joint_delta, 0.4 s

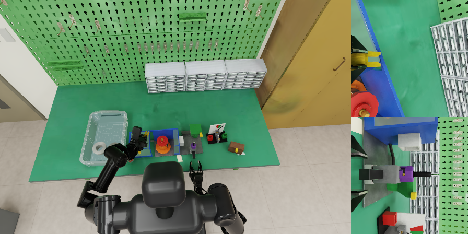R joints 19 -22 35 -73 -12 -42 -33, 360 -199 45, 100 -2 -8, -2 -100 0, 45. L joints -14 35 -23 -118 57 59 25, 518 134 195, 73 -29 -62, -38 -93 -1, 16. Camera -109 -39 1425, 53 -3 -85, -8 -100 -1

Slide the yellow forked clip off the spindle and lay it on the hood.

R500500500500500500500501 L504502495504494491494516
